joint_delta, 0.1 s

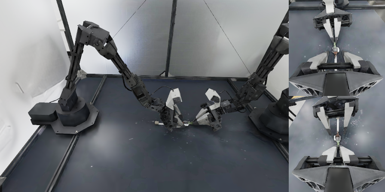R joints -8 17 62 -12 -47 9, 7 -106 12, -7 82 -56, 99 1 -11, 5. L joints 1 26 32 2 -23 0, 4 -37 21, 0 -82 -58, -100 0 0, 53. Camera -492 120 552, 79 3 -61, 4 -100 0

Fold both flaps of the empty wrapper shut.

R500501501498502500495 L497516484494480503499
